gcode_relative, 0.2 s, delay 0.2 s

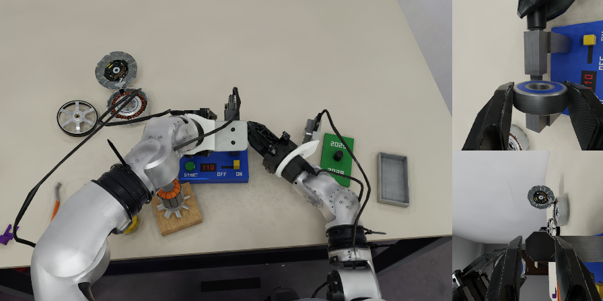R 417 -110 103, 88 48 -1, -1 0 -100, 28. L 411 -34 137, 43 -46 -78, -79 21 -57, 42. Camera 60 31 687, 48 -12 -87, -25 -97 0

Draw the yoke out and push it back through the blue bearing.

T1 G91 G1 X-0.5 Y-5.1 Z0.5 A0.1 B-0.2 C-0.1 S14.6
T2 G91 G1 X0.0 Y0.0 Z0.0 A0.0 B0.0 C0.0 S0.0
